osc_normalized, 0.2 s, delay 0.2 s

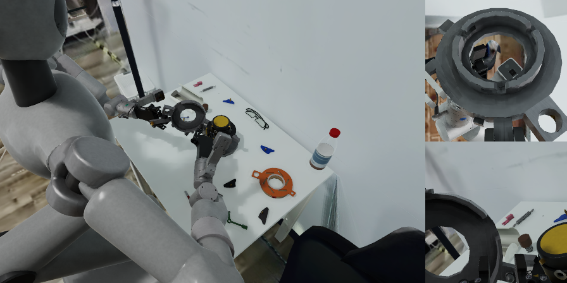R 380 -78 192, 63 78 4, 71 -56 -42, 22. L 293 46 200, 35 -91 21, 5 24 97, 16. Camera 21 -565 878, 39 49 -78, 78 -63 0

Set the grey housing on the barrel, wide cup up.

[0.000, 0.000, 0.000, 0.000, 0.000, 0.000, 0.41, 0.000, -0.004, 0.003, -0.014, 0.007, -0.003, 1.00]
